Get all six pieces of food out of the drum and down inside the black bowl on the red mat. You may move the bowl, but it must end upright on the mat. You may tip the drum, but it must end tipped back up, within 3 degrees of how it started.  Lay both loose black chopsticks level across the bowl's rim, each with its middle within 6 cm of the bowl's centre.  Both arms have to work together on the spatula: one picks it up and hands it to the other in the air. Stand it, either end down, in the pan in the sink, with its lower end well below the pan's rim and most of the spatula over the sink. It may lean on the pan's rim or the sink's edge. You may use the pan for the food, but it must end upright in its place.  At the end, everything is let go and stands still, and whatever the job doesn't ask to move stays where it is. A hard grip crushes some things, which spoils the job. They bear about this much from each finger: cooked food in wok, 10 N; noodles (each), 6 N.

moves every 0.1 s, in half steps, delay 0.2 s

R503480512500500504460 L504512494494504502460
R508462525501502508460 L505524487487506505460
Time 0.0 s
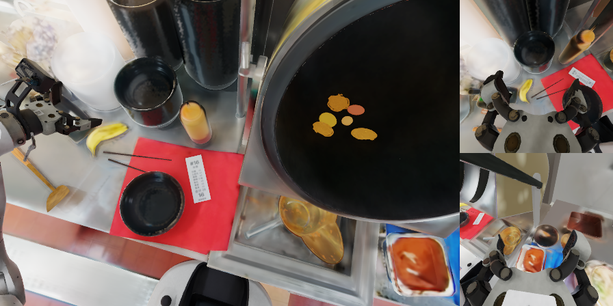C571 R646622237480527594598499521121e603647145 L414646332549556567578505438121e377652223

R508430544500504511460 L510542478479512511460e460448497
R508410555500506515466e543422510 L514554472473516513460e449430497
R493392561499506513478e542412513 L514578462461520521460
R483394563494508511490 L519592453455522521474
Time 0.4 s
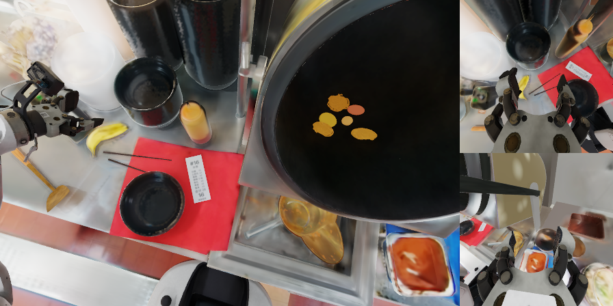C571 R648612244481525595598507518073e607641147 L416651329551564557574501432071e373646224

R462390559495508509500 L521592452454524524490e472406542
R446392553494508507500 L522592449452526525500e489418557
R423400543493506505500 L513594449451526527500
R410404538493506503500 L523590451453528522500
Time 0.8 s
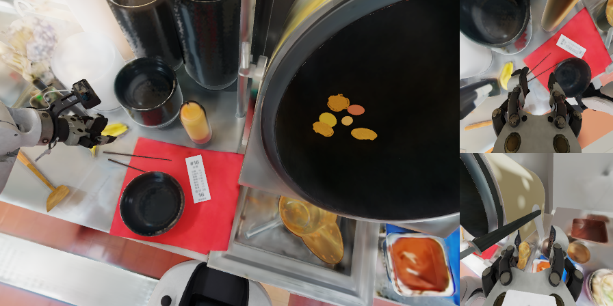C571 R644591256485526595598518511057e613625150 L421670319547585524562488423038e368632230

R393422530491504499500 L534580457458526518500e535466579
R383434525488502496500 L520578459457524522500
R374456520485502495500 L511568465463522520500e543444577
R369470518484502494500 L508564468465520519500e551452576
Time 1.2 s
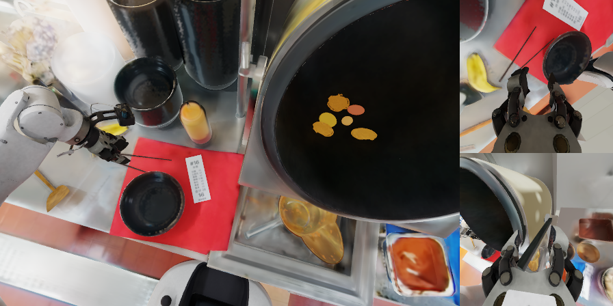C571 R626575263489532594597523504057e616613154 L426688308535593488550470419038e373626244

R366496517481502491500 L504546479475514517500e546466559
R369514518478502490500 L502528488486510512500
R385534520474500489500 L500510496493504505500
R401546522474500489500e482420518
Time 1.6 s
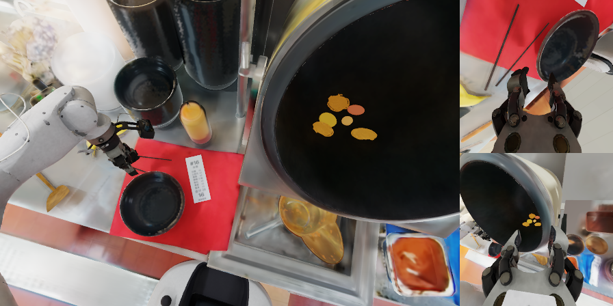C571 R600571267493544589598521497057e616600158 L428699302522591465545459421038e381619256

R430546520477500492500e483436511
R458532513484502494500 Le503476507
R482514508494502496500 Le503476507
R493508503 L495498504
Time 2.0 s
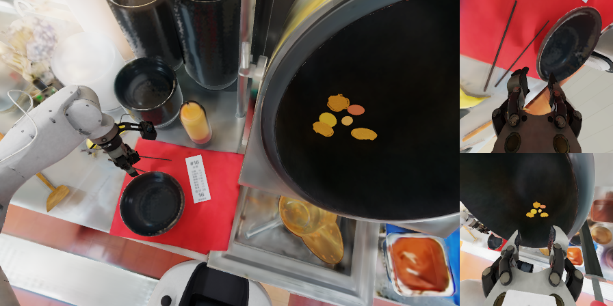C571 R583579270496558581599515494057e613588161 L428700302521591463545458421038e383618258

L501500502
hold
hold
hold
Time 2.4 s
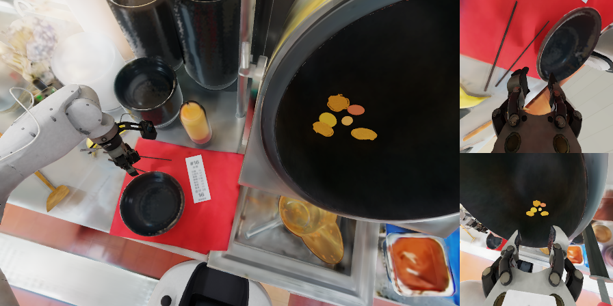C571 R581580271497560580599514493057e613585162 L428699302520591463545458421038e383616258

hold
hold
hold
hold
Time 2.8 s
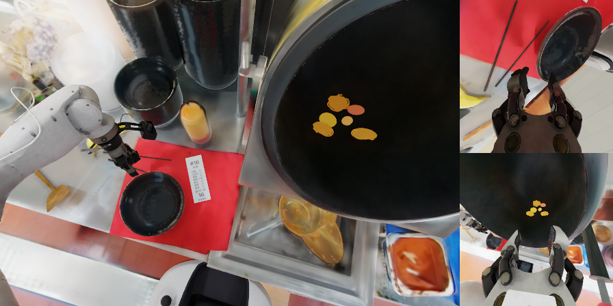C571 R581580271497560580599513493057e613585162 L428699302520591463545458421038e383616259

R488516507493500499500 L506518493
R476532516486502497500 L509536485
R463560531474504496500 L510552476
R457578542467504494500 L511556476
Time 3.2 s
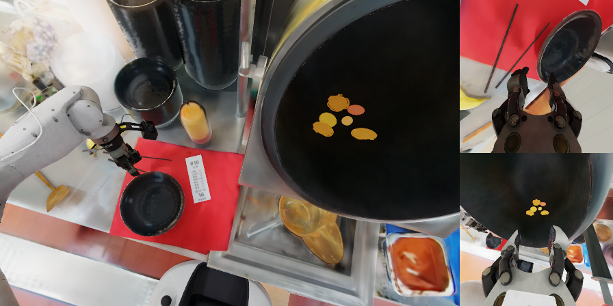C571 R580582272498562578599513492057e612583164 L429701302521591464545458421038e383616259

R460594554463504494500 L511548476e507504506
R467600561463506494500 L509542479e507500506
R477604568464508496500 L502522490501502502462
R480604571467508499500e447462602 L498506496501502502462
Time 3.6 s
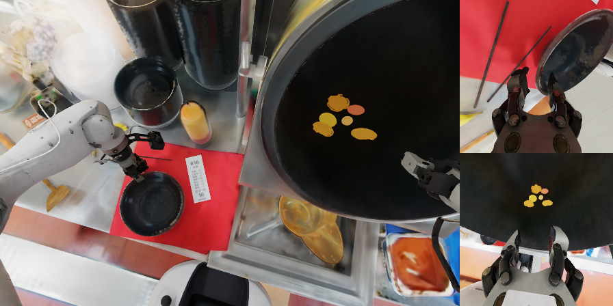C571 R572598281503578563599508486057e606573176 L432711298521591463544458421038e384619259

R484602576472510505500e453482600 L497502499501500502475
R489598578478514509500 L497502499500500500494
R488598581481516512500 L497502499500500500495
R486598580482516514500 L496502500501500502495e502488504
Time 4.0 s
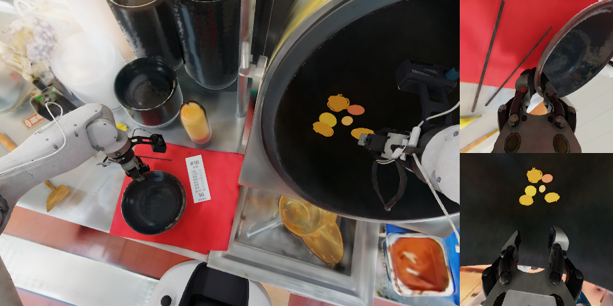C571 R569618295505589545597506478057e597568196 L432713297521591463544458421006e385618260

R483596579483516516500 L496484500e498480501
R484594580483518516500 L497466499
R485586573485516515500 L503460501
R484578565486512514500 L503464501
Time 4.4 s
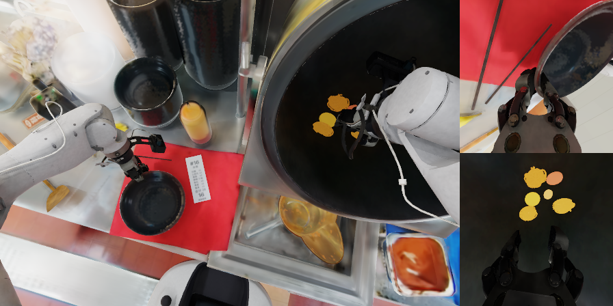C571 R567639314500595532592513463057e589576217 L431710297519591463544459420006e384616260

R485558547491508510500 L503478503
R488540533493506505500 L503490503
R492518516
R496506506 Le504486505
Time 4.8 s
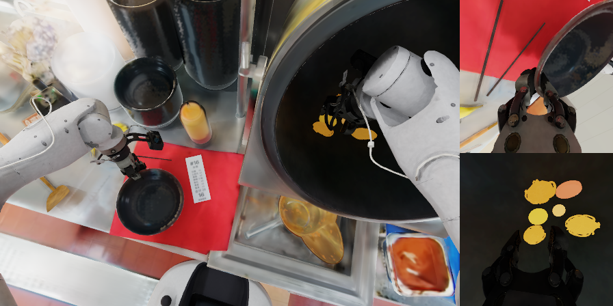C571 R565650323495596526588516456057e581585229 L431706297520591464544459420006e383614259

Le504486505
hold
hold
hold
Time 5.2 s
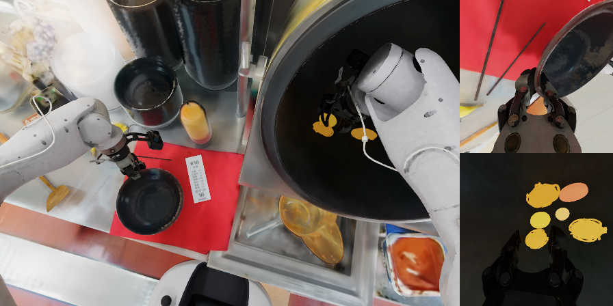C571 R564652324495597525588516455057e578587231 L431705297520591464544459420006e383613259

hold
hold
hold
hold
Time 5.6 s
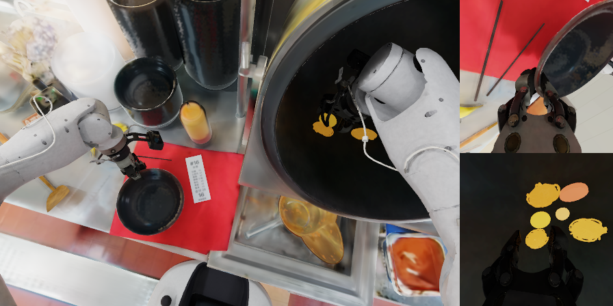C571 R564652324495597525588516455057e578587231 L432706297520591464544459420006e383613259

hold
R498500494
R495500489497500503500
R496498486
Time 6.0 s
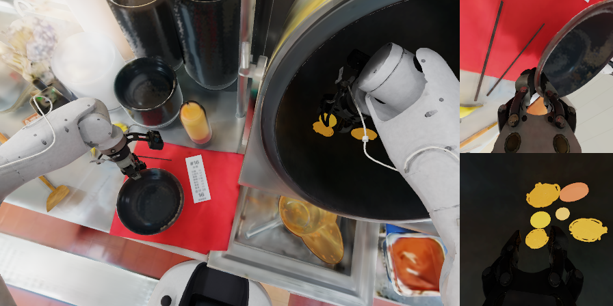C571 R564652324495597525588516455057e578587231 L432705297520591464544459420006e383612259

R496498486497500503500
R496498486
R497498493
R497502497
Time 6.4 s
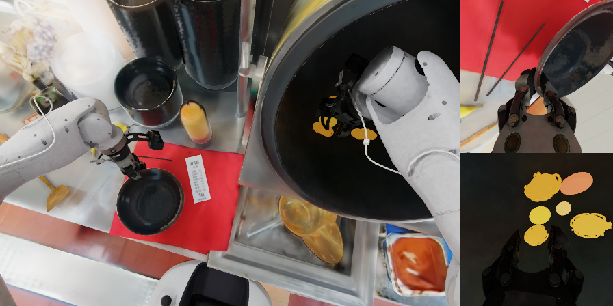C571 R563653321493597522588517455057e580586230 L432705297520591464544459420006e383612259

R497506497
R496508495
R496510495
R496512495e497494499
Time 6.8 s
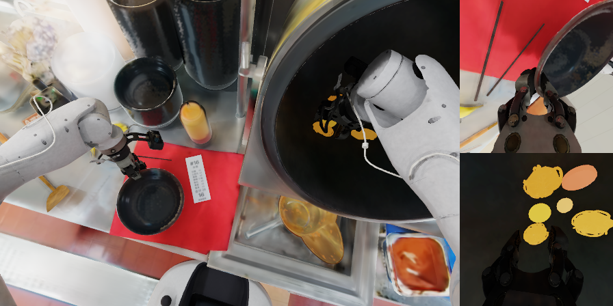C571 R563653320493597522588517455057e581586229 L432705297520591464544459420006e383612259

R496512495e497494499
R500510496
R496510495
R496510495
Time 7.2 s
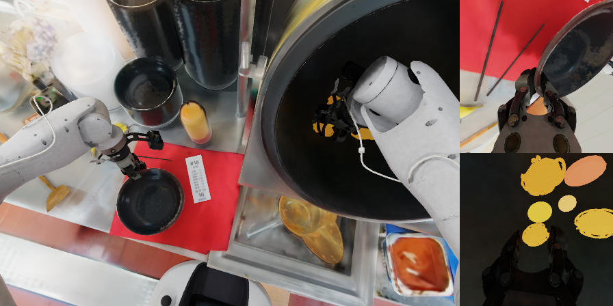C571 R562656319492597522588517455057e581586229 L432705297520591464544459420006e383612259

R497510497
R496510495
R495512493
R500500500500500500500
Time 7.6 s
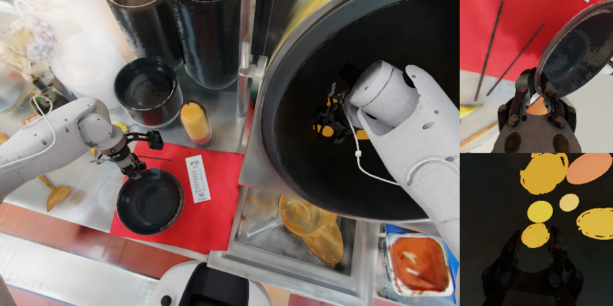C571 R561657319493597523588517455057e582586228 L432705297520591464544459420006e383612259

hold
hold
hold
R500502500500500500483
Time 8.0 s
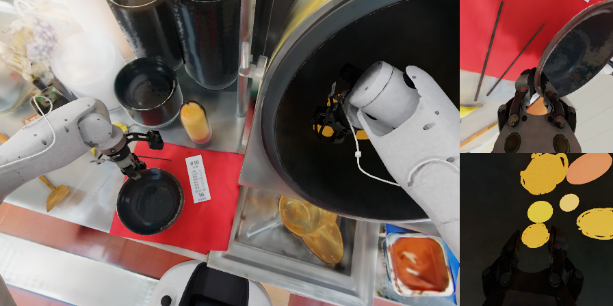C571 R561657319493597523588517455057e582586228 L432705297520591464544459420006e383612259

R500502500500500500483
R499502498500500500489
R499504498
R497502499
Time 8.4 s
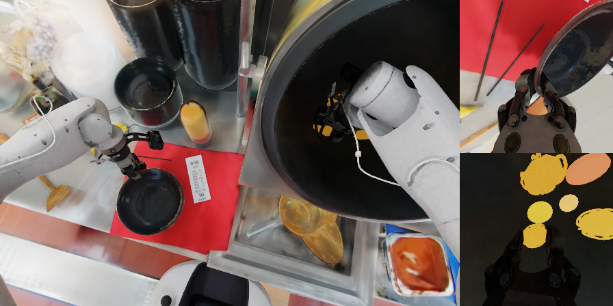C571 R561657319493597524588517455043e582586228 L432705297520591464544459420006e383612259

hold
R502490504
R507480506
R515462515
R522446521
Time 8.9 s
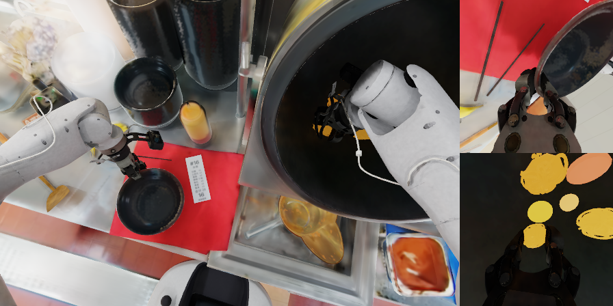C571 R562656319492597523588518455042e581585229 L432705297520591464544459420006e383612259

R516460517
R506484510
R502496504
hold
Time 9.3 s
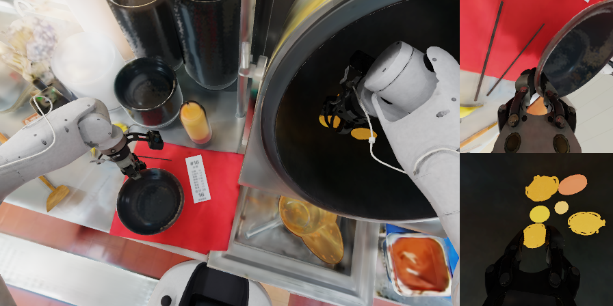C571 R564650322492597523588518455042e579584230 L432705297520591464544459420006e383612259

R503498501
hold
hold
R503498501
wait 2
R501486487501498497500 L506478498499496498495
R501476471500494494500 L511454495499494498495
R501460452501492491500 L543450489500478500495
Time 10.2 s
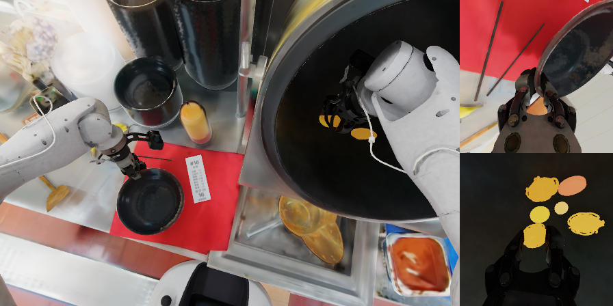C571 R564649322493597523588517455042e579583229 L432705297520591463544458421006e383612259

R502450436500490489500 L575456477500464500495
R499440425500488489500 L594458465499460498495
R496438419497488488500 L599460463499456498495
R492438412498490490500 L600456458498460496495
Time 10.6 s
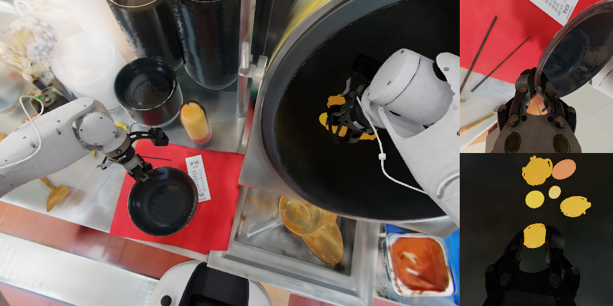C571 R564642311498597523591511461042e584575221 L443696293527591467560458432006e380609257

R486438410498490490500e505436424 L595450452498464496495
R481440408499492492500e498438423 L586440447501468497495
R477442410499494492500 L579434441501474497495
R471448410498494496500 L570428438501480497495
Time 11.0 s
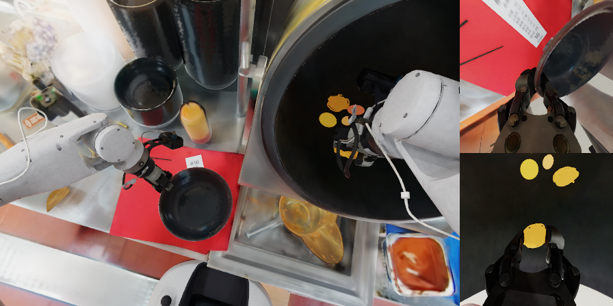C571 R562630294503598521595504468042e587564207 L463687285537590476577456454006e378607255

R467452410 L564424436501484497495
R460454409498498501500e480456422 L557420435501488497495
R455456408e469454420 L552418433501492497495e508498508
R459468413499500498500 L555420434502492499495e516498517
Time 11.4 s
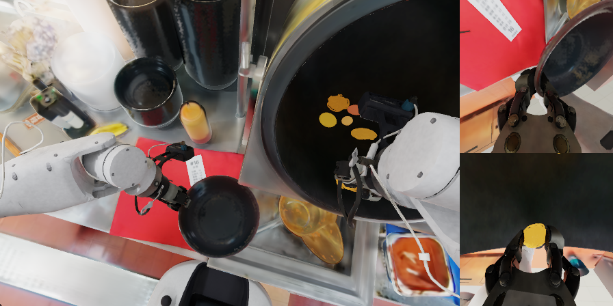C571 R554619272503598519595502470042e587556191 L478671270541589482584455468006e378605255

R453484413497500503500 L556422433501490497495
R448504418497498508500 L560424436501488497495
R447518425498496510500e498494444 L562426441503486497495
R448534433498496512500e497496451 L562430450505482502495e559370512
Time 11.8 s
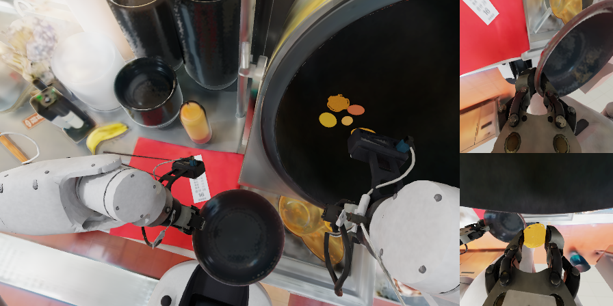C571 R546616257503598517595503470042e584551180 L488657258543589485585454475006e382601257

R457542440500500511500 L566432451505480502495e570386512
R457552444498500512500 L572436455504478500495e580392504
R454554448497498514500e509506481 L575440456503478501495e584388489
R458554452497496514500e495498478 L557454470504482500495
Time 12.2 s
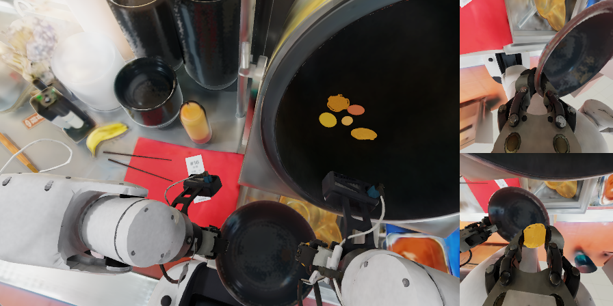C571 R536623244494598517595511470042e586552172 L501643247546588490587453487006e392581260

R468550459498498510500 L539468484506488500495
R473540468499500507500 L519484494503494501495
R478530474499500507500e477486481 L507494501e509472479
R488516486e475484482 L502498504e499480483
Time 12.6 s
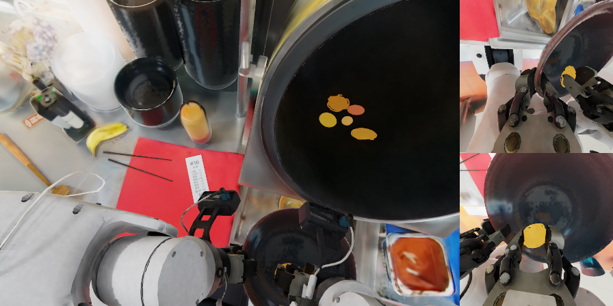C571 R528633236485598515594519471042e587552169 L512635241547588497588453496006e404565257

R504506498 L500498504
hold
hold
hold
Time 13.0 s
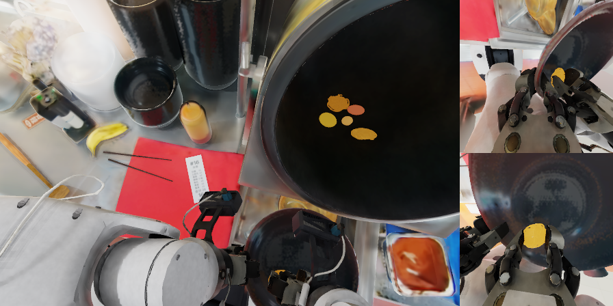C571 R526636233482597515593521471042e585551167 L512635241546589497588454496006e406562255

hold
R500498500500500500515
R500498500500500500515
R503476503499500498510e466482475
R508454508e452478464
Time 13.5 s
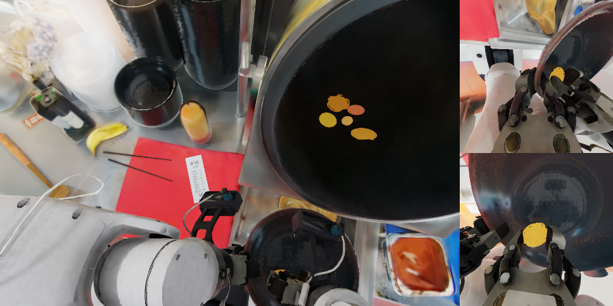C571 R525636234482597515593521471050e584551166 L512635241546589497588453496006e406562255

R536434539504502488500
R555428559505502481500
R566428574504502479500
R570434579502502480500e441474529
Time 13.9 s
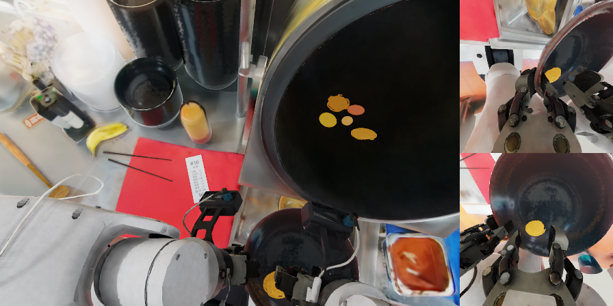C571 R530626238488598515595516472056e577547163 L512635241546589497588454496006e406562255

R569456592503502481500e446476547
R573474602504504483500
R563508604501502491500
R557532606502502495500
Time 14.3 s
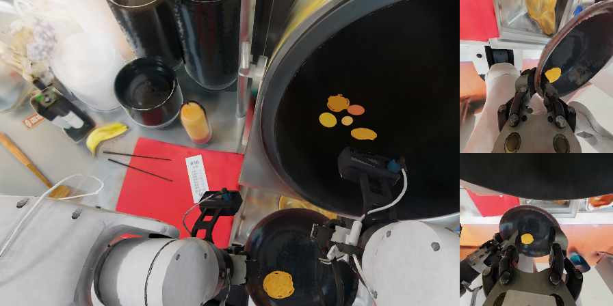C571 R544614255502598518596503472056e569544171 L512635241546589497588453496006e406562255

R553548606
R552554604501498497500
R554560603500494496500
R555562601500492494500
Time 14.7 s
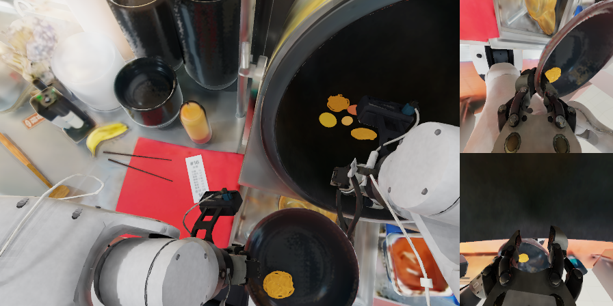C571 R556619277506598521596500472056e569546188 L512635241546589497588453496006e406562255

R556566598499486492500
R557568595498482490500e513560592
R559572590496478486500e509568589
R556576587496474486500
